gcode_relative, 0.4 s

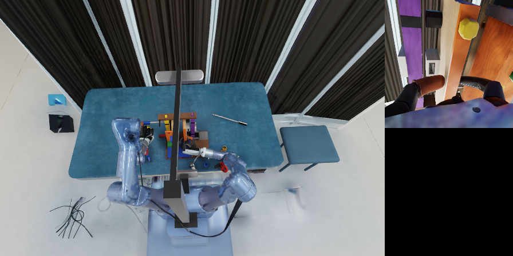R 393 -4 135, 95 24 20, -21 97 -13, 17, tips 4 104 103, -8 122 133, -13 79 74, -29 85 66, -47 88 59. L 454 246 235, 88 22 43, 42 6 -90, 18, tips -4 106 104, 14 126 134, 23 76 91, 36 82 75, 55 87 71. Camera -157 -29 1265, 47 -2 -88, -5 -100 -1

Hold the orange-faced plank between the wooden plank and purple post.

T1 G91 G1 X0.0 Y0.7 Z3.2 A-0.1 B0.0 C0.0 S0.0
T2 G91 G1 X0.0 Y0.0 Z0.0 A0.0 B0.0 C0.0 S0.0
